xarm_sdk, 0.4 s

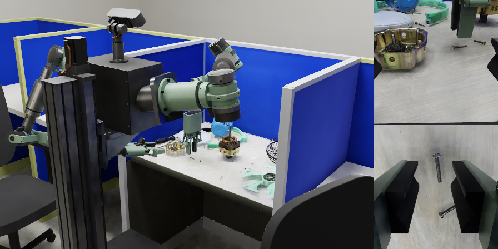R 429 58 46, -1 4 -100, 99 -12 -1, 24. L 297 145 76, 94 -29 -17, -29 -96 1, 73. Camera -1035 -1150 871, 72 61 -34, 65 -76 0
right.set_servo_cartesian([428.8, 58.0, 46.0, -179.3, -2.3, 82.8])
right.set_gripper_position(273)
left.set_servo_cartesian([297.2, 145.2, 76.4, 178.1, -80.0, -15.1])
left.set_gripper_position(825)

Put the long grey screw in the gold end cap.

right.set_servo_cartesian([428.3, 58.5, 43.1, -179.8, -2.4, 83.1])
right.set_gripper_position(272)
left.set_servo_cartesian([299.2, 148.0, 76.4, 178.6, -79.9, -15.7])
left.set_gripper_position(840)
